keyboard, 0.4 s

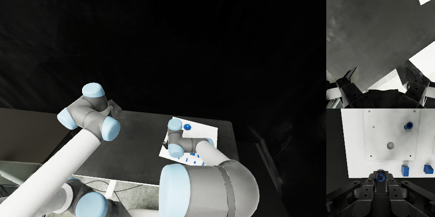R 82 895 482, 0 100 -1, 95 -1 -30, 13. L -273 657 472, 0 100 3, 71 2 -70, 85. Camera 964, 2 71 70, 100 -3 0

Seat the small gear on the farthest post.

R> f5 x13
